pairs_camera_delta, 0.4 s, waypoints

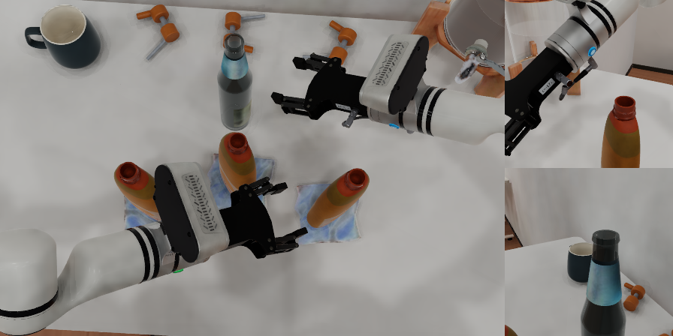R 58 -124 729, -76 -27 59, 49 -83 26, 59. L 42 57 658, 76 -16 63, 38 89 -24, 58. Camera 853, 3 -28 -96

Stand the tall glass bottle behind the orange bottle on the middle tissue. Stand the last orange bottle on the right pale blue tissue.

R: position x=-1 y=-3 z=-3 rotation rx=+0.2 ry=-0.3 rz=+0.1 grip=+1 | L: position x=+0 y=+0 z=+0 rotation rx=+0.0 ry=+0.1 rz=+0.0 grip=+1
